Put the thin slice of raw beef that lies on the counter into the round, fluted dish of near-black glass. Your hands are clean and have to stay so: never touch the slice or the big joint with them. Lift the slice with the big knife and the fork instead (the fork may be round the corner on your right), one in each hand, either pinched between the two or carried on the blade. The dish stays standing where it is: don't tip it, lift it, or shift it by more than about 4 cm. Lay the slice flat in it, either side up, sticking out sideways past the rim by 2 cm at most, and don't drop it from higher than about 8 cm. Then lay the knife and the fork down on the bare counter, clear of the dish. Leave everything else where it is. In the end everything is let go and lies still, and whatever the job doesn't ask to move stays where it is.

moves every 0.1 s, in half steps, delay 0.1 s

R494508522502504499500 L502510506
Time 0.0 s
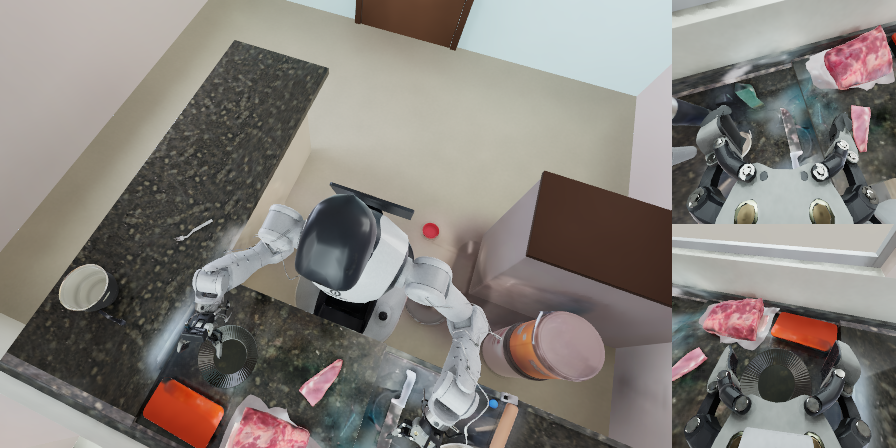C567 R390806264488527404401501512121e443832373 L549798198451556434421502561120e614810294

R487514545506508498500 L505520511504498498500
R482522560507510497492 L506530515506498498492e528484525
R479522568508510499492 L507532517506498498492e536480528
R480526570508510499494 L511538519505498496494
R486518549506508499500 L506524515
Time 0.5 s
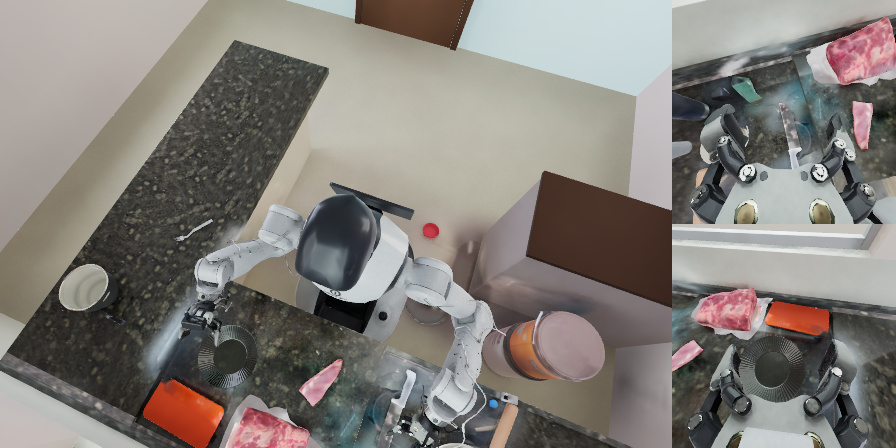C567 R385810278482532407402501520113e448832379 L551805201453559435420501560113e618808298

R486518549506508498493 L506524513504498498493
R484518559507510497494 L506526515504498500493e519488520
R478524570510512498500 L505532517506498499500e522486525
R486516549506508499500 L507524512
R486518549506508498493 L506524513504498498494
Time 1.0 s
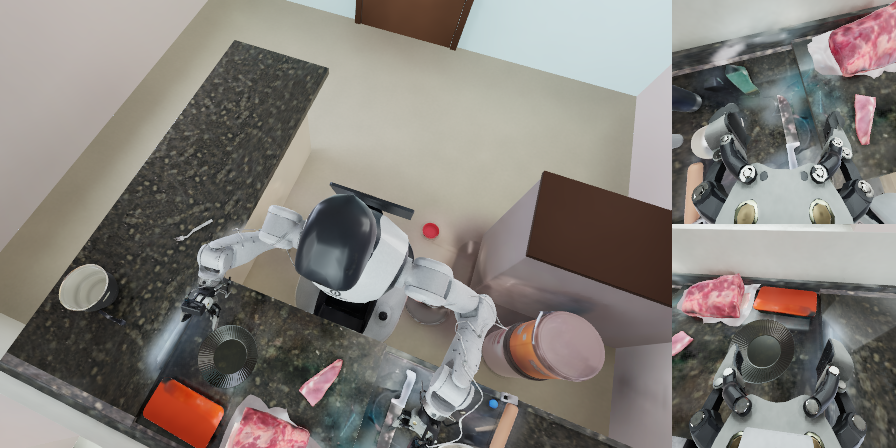C567 R381815291475538411404501528108e453830387 L552811204454562437419500558107e620807303

R484520559506508498493 L506528515504496498494
R478524570508512499500 L506534519
R486518549506508499500 L504522514502498499500e512492517
R488516549506508498494 L506524513504498498494e513490514
R484518559507510497494 L506528515506500498494
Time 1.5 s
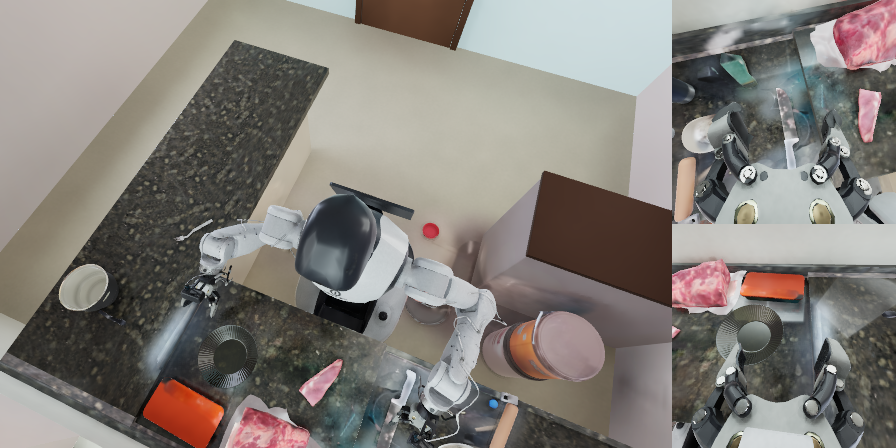C567 R378819305469542415406502535100e459828392 L554817207456564437417499556099e621807308

R478524570510512498500 L508534518506498498500
R486518549506508498500 L506524513
R486518549506508498494 L504524514504498498494
R482520560507508497494 L504528515504498498494
R478524570509512496500 L506534519506498499495
